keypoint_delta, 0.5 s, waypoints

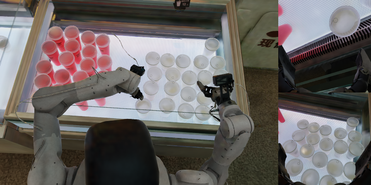R 330 881 443, -18 25 95, 98 -2 19, 126. L -22 1058 441, 9 98 16, 89 -1 -46, 113. Camera 1331, 1 92 39, 100 -1 0

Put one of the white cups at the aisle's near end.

L567580493486505467481503477
